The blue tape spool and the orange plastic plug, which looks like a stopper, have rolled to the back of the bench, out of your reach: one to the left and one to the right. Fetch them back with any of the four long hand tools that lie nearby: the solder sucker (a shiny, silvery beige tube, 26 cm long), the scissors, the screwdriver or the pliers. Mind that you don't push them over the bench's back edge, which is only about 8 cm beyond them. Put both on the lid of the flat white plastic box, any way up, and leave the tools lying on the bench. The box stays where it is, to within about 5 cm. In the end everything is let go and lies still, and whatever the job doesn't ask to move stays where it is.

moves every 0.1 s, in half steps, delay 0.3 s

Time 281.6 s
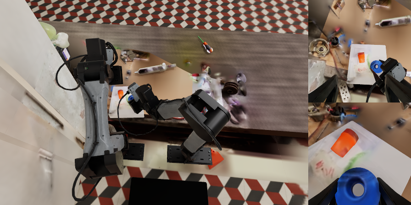C561 R476697371445559558570495571049 L461639360498581559600500503064

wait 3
R505494497
R507488493
R517470485
R525452476
R542430474
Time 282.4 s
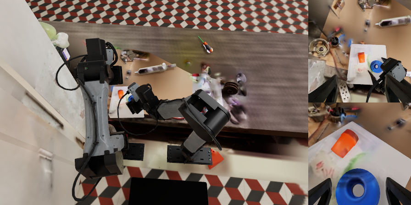C561 R476697371445559558570495571075 L461639360498581559600500503064

R556424472
R580426475495500493500
R598426481494498491500
R600428487494496491500
R593428486493492493500
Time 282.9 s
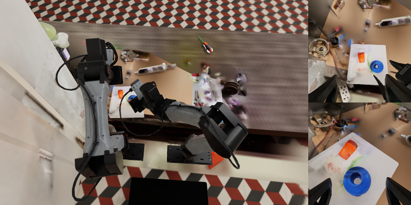C561 R484682368444555562572495570075 L461639360498581559600500503064

R567450481491488492500
R545468476491486494500
R520486473491484494500
R505490476495486497500
R499484484498488500500
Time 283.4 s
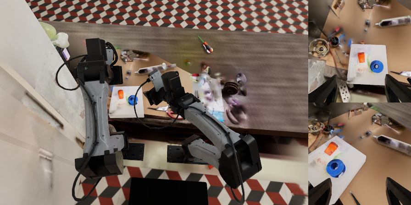C561 R501669370448557564575494566075 L461639360498581559600500503064

R498478489502492502500
R497476493504494503500
R497474495504494503500
R498476498504496503500
R498486498
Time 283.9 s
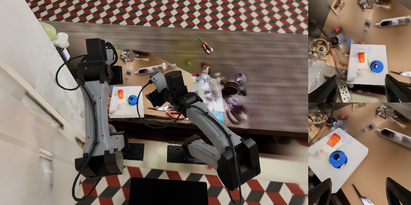C561 R503671367447561559572495570075 L461639360498581559600500503064

hold
hold
hold
hold
hold
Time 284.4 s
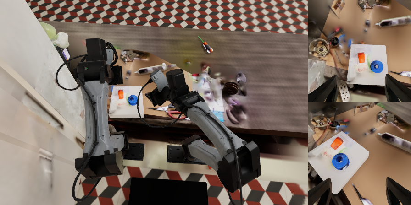C561 R502668367445559559570495571075 L461639360498580559600500503064

hold
hold
hold
hold
hold
